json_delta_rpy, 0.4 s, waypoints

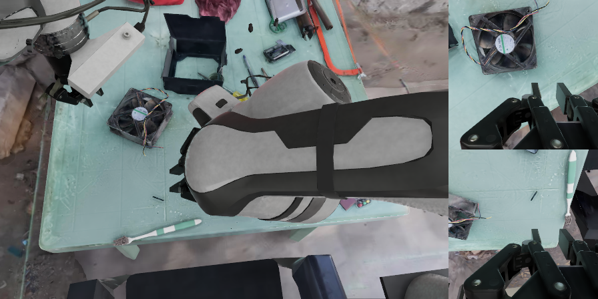R 285 38 143, 2 54 -84, -100 5 1, 31. L 470 196 164, 4 3 -100, -79 62 -2, 28. Camera 80 14 704, 42 -11 -90, -12 -99 7

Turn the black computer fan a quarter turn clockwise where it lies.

{"right": {"position": {"x": -43.5, "y": 42.0, "z": -60.0}, "rotation": {"roll": 1.4, "pitch": -0.3, "yaw": 11.7}, "grip": 0.36}, "left": {"position": {"x": -1.3, "y": -31.0, "z": -45.7}, "rotation": {"roll": -1.4, "pitch": 2.0, "yaw": 6.9}}}
